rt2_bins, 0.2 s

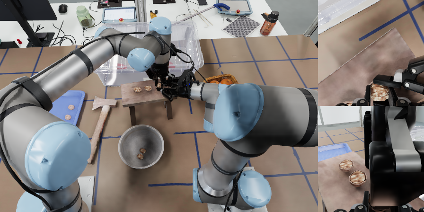R 466 -78 211, 46 81 -36, 87 -49 0, 32. L 469 -74 223, 0 0 -100, -48 -87 0, 27. Camera -82 -43 935, 52 -3 -85, -6 -100 -1

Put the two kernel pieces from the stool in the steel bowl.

0 128 128 128 128 128 128 254 128 127 136 128 128 128 254
